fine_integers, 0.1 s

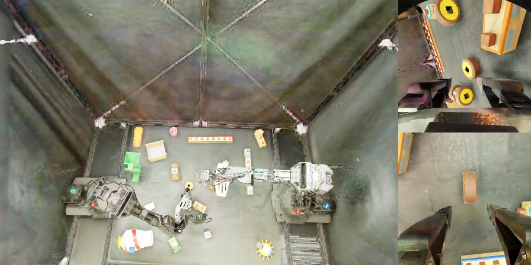R 65 -89 81, 2 18 -98, 100 -6 1, 44. L 25 63 56, 83 -17 -53, -48 28 -83, 44. Camera -219 11 1244, 44 0 -90, 3 -100 2
6529,-8856,8061,-22004,-20694,-2055,4371,2474,6326,5616,-12856,18873,-8994,4422

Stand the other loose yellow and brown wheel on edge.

6760,-8906,7855,-22104,-20579,-2066,4498,2493,6337,5608,-12854,18864,-8984,4474
